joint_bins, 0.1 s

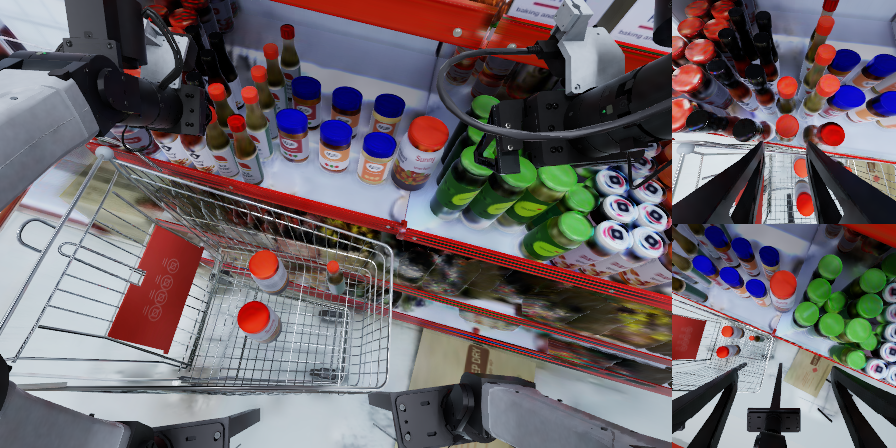R joints -12 78 97 -84 -7 -12, 277 -269 311, 45 2 -89, 2 -100 -1, 98. L joints -7 103 86 -31 4 5, 489 155 194, 66 -16 -74, -23 -97 0, 44. Camera 61 -9 583, 45 -11 -88, -12 -99 6

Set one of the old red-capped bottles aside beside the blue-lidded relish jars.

128 128 128 128 128 128 255 128 131 128 131 128 128 115
